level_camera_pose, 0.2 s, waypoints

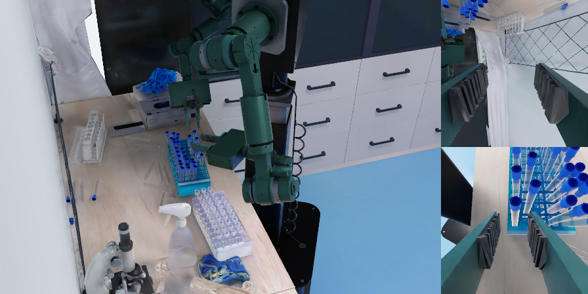R -99 1234 1749, 14 78 -61, -98 0 -22, 29. L -66 1105 1476, -84 17 51, -52 -1 -85, 48. Base. Head 12 65. Camera 1352, 0 61 80, 100 0 0
R475808687514578439402500478029 L484776619416517551448499415048 B500500500 E500500

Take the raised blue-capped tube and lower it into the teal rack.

R474797684513577438403499478030
